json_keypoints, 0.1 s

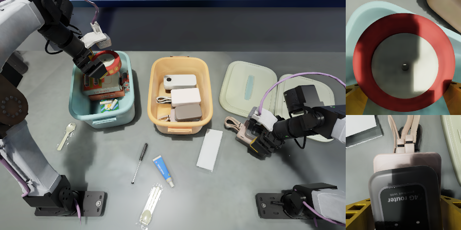R 217 -276 57, 20 28 -94, 80 -59 0, 72. L 432 296 174, 18 -29 -94, -79 -61 4, 94. Camera -8 23 608, 49 1 -87, 1 -100 0
{"right": {"points": [192.9, -309.5, 169.8, 180.0, -248.4, 57.4, 254.3, -303.2, 56.9]}, "left": {"points": [409.9, 331.2, 286.3, 386.8, 261.5, 175.8, 476.8, 330.8, 171.6]}}

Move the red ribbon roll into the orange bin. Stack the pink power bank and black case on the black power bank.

{"right": {"points": [193.0, -310.5, 167.2, 195.7, -263.1, 54.0, 237.1, -293.8, 53.9]}, "left": {"points": [409.8, 334.4, 294.3, 396.4, 272.0, 181.5, 473.8, 331.7, 181.6]}}
